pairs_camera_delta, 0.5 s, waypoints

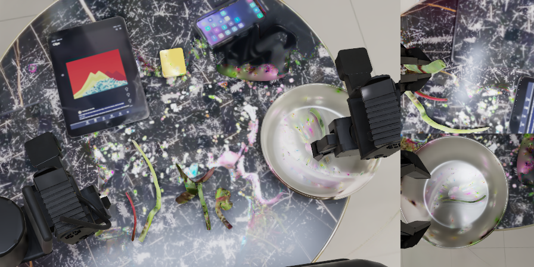R 253 31 824, 0 28 96, 99 -13 4, 72. L -191 155 823, 1 29 96, 88 -46 13, 15. Camera 892, 0 -29 -96

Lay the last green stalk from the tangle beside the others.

R: grip=+1 | L: position x=+101 y=-3 z=+4 rotation rx=+0.3 ry=+4.8 rz=+16.1 grip=-3
